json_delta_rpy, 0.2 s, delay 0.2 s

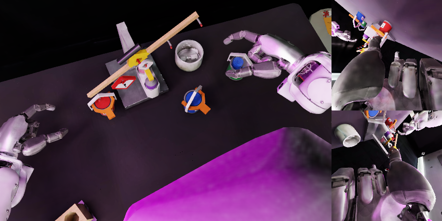R 464 -175 198, 29 76 -58, -95 30 -8, 72, tips -51 -58 196, -49 -146 201, -24 -81 96, -2 -80 90, 17 -88 80. L 481 308 88, 22 -74 -64, 96 28 0, 65, tips -50 61 189, -50 142 195, -24 86 93, -4 87 86, 15 92 76. Camera 187 88 795, 31 -10 -94, -31 -95 0

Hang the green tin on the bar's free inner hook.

{"right": {"position": {"x": 4.7, "y": -25.4, "z": -41.8}, "rotation": {"roll": -0.5, "pitch": 1.7, "yaw": -9.0}, "grip": 0.80}, "left": {"position": {"x": 0.1, "y": 0.2, "z": -0.4}, "grip": 0.71}}
